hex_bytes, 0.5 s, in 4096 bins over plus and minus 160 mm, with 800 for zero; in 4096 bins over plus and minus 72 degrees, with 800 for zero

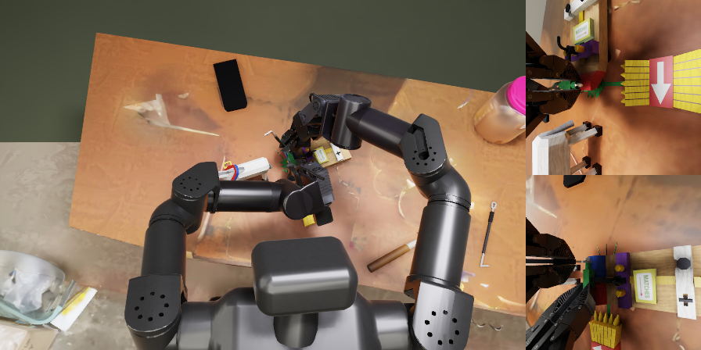R 80 1213 505, -43 90 -11, 30 2 -96, 8. L 110 1244 457, -19 82 54, -94 0 -33, 13. Camera 1315, 1 95 32, 100 -1 0

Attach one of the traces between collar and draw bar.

7C57FD84E8017F9801F3F800800800800800800FFF
